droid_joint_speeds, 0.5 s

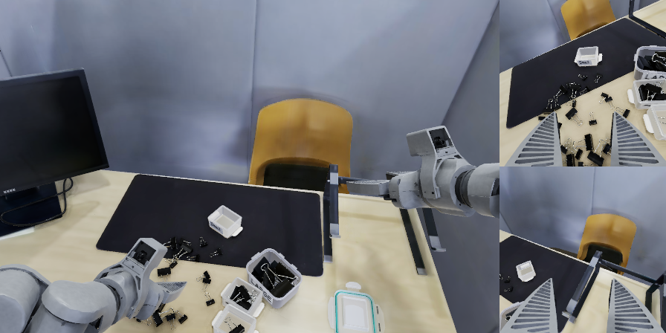R joints -49 -73 -14 -123 113 -64 -32, 595 -211 290, 70 32 -64, 42 -91 0, 88. L joints 100 69 -9 -152 -106 58 60, 431 208 124, 67 -10 -73, -38 -90 -23, 83. Camera 20 12 800, 76 5 -65, 9 -100 3

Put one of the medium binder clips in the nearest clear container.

[0.00, 0.00, 0.00, 0.00, 0.00, 0.00, 0.00, 0.25, -1.79, -0.37, 1.72, 0.70, 0.12, 0.74, -0.47, 0.48]
